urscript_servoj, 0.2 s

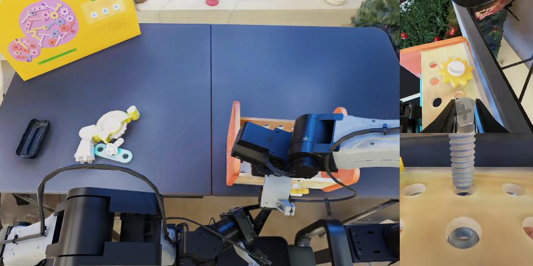R joints 69 98 67 -53 22 -108, 176 -121 73, 38 -4 -92, 8 100 -1, 32. L joints -91 137 50 81 -28 104, 76 -107 31, 47 -88 -9, 21 21 -95, 20. Camera -71 52 670, 48 -3 -88, -4 -100 1
servoj([1.1991, 1.7076, 1.1717, -0.9214, 0.3799, -1.8850]) # right
rq_move(172) # right
servoj([-1.5837, 2.3825, 0.8707, 1.4130, -0.4959, 1.8159]) # left
rq_move(204) # left

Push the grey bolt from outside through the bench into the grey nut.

rq_move(200) # right
servoj([-1.5732, 2.3727, 0.8697, 1.4065, -0.4865, 1.8186]) # left
rq_move(255) # left
